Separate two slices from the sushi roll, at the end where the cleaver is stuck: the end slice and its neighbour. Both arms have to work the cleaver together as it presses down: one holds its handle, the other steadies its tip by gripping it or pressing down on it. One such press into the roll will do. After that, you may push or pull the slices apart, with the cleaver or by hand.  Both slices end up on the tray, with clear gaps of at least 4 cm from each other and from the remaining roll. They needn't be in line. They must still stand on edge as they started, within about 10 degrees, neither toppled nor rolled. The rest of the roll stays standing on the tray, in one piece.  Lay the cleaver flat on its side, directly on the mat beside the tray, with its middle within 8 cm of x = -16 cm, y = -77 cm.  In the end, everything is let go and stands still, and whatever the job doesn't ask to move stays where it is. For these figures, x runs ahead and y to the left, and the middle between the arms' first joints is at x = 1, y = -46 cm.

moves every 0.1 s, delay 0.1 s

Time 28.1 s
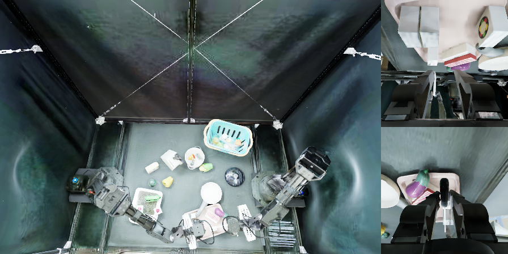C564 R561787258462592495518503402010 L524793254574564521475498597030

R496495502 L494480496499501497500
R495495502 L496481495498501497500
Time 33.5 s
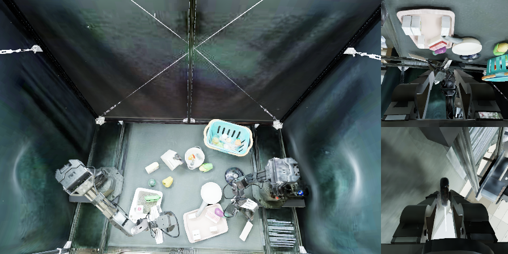C564 R587803262534558426552423463010 L489769261576562519475501597030

hold
hold
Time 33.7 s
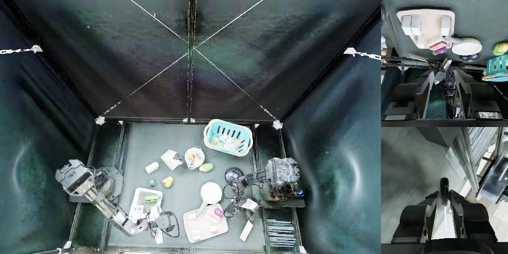C564 R587803262534558426552423463010 L489769261576562519475501597030

hold
R500500500500500500521
R500500500500500500521
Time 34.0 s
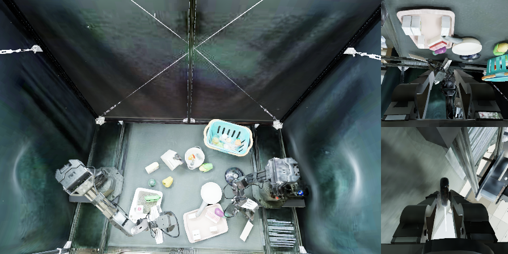C564 R587803262534558426552423463014 L489769261576562519475501597030

R500500500500500500516
hold
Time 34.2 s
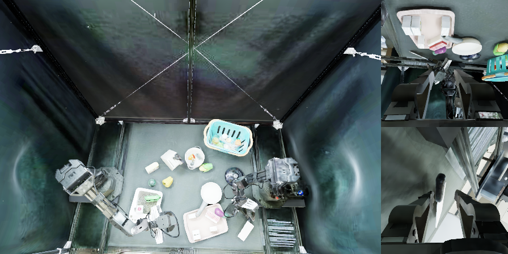C564 R587803262534558426552423463029 L489769261576562519475501597030

hold
hold
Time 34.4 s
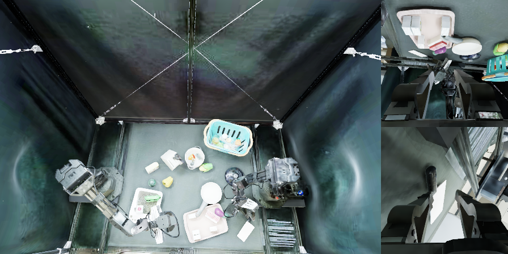C564 R587803262534558426552423463029 L489769261576562519475501597030

hold
R498500501500500500506
R496500503500500500506
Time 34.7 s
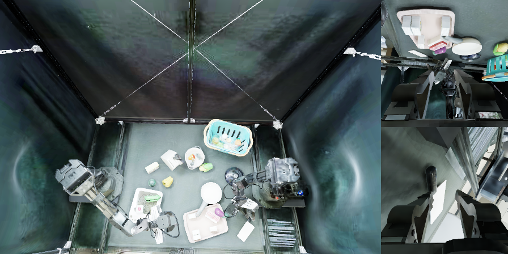C564 R587803262534558426552423463031 L489769261576562519475501597030

R494498504
R491495505
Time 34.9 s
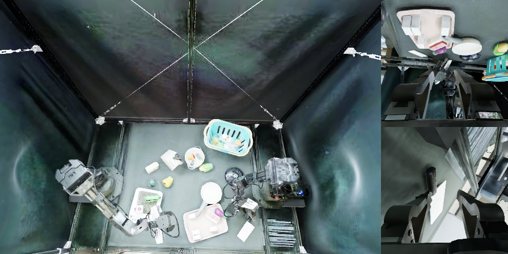C564 R587803263534558426552423464034 L489769261576562519475501597030

R491482504
R492470503
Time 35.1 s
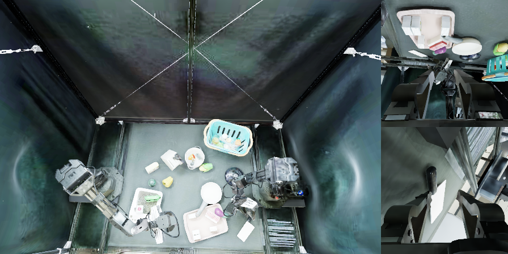C564 R587801263535557426551422464034 L489769261576562519475501597030

R494455495
R495445488
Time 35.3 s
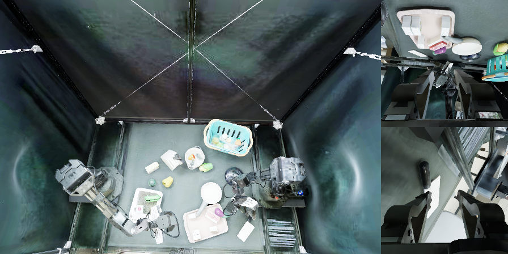C564 R586794263534557425550422463034 L489769261576562519475501597030

R496461490
R497480494500498503500
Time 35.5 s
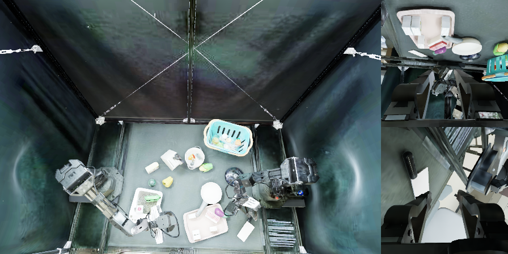C564 R586786261534558426550422463034 L489769261576562519475501597030

R496494498
R495497498
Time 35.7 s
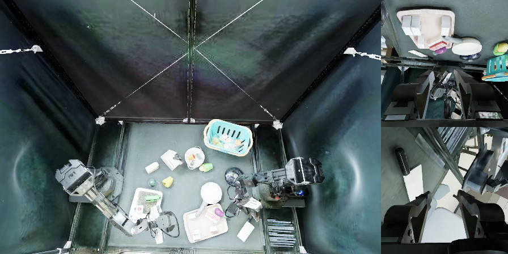C564 R586785261534558426551422463034 L489769261576562519475501597030

R495498499
R495497498
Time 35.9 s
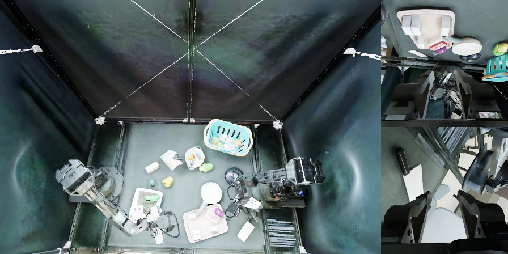C564 R586785261534558426551422463034 L489769261576562519475501597030

R496498499
R497499499
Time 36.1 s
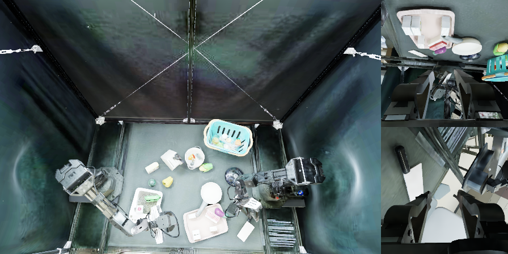C564 R585785261534558426552423463034 L489769261576562519475501597030

R498499500
hold
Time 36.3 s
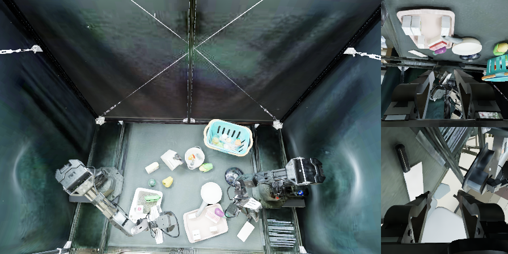C564 R585784261534558426552423463034 L489769261576562519475501597030

hold
hold
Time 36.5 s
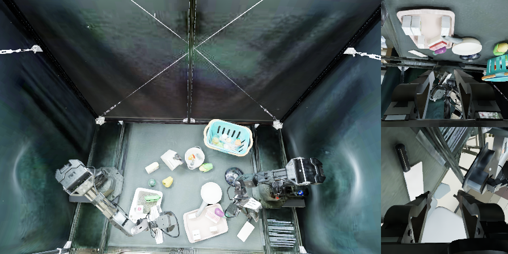C564 R585784261533558426552423463034 L489769261576562519475501597030

hold
hold
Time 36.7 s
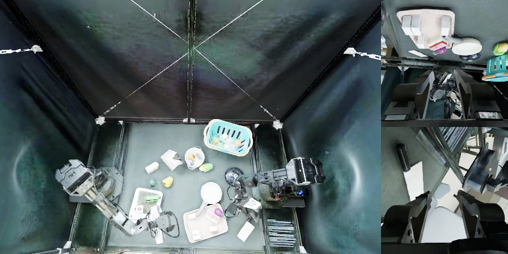C564 R585784261533559426552423463034 L489769261576562519475501597030

hold
hold
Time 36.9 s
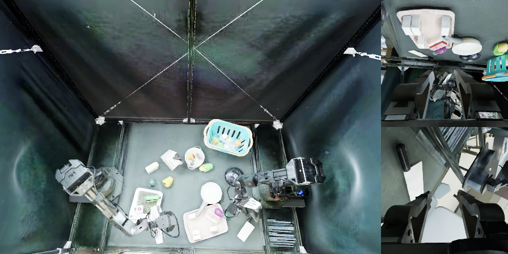C564 R585784261533559426552423463034 L489769261576562519475501597030

hold
hold
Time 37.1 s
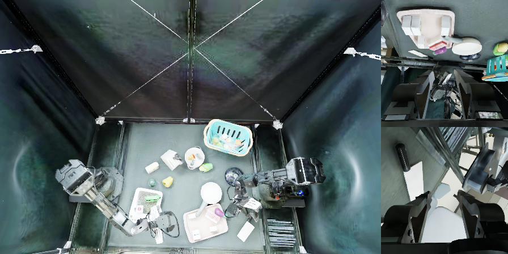C564 R585784261533559426552423463034 L489769261576562519475501597030

hold
hold
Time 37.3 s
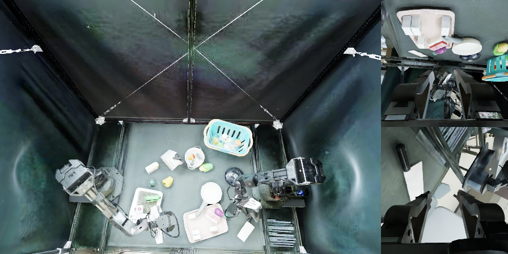C564 R585784261533559426552423463034 L489769261576562519475501597030

hold
hold
